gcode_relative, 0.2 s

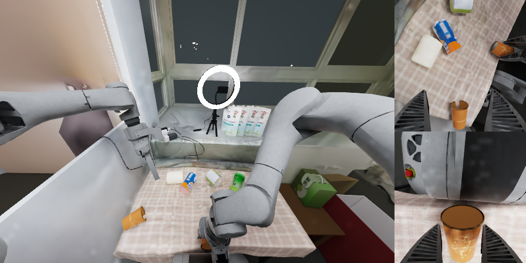R 234 -38 40, 20 4 -98, -7 100 3, 77. L 420 220 222, -21 -26 -94, -83 -46 31, 119. Base. Camera 37 24 668, 86 -2 -50, -1 -100 2

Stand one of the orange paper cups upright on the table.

T1 G91 G1 X-0.5 Y0.4 Z-0.2 A0.0 B0.0 C0.0 S67.5
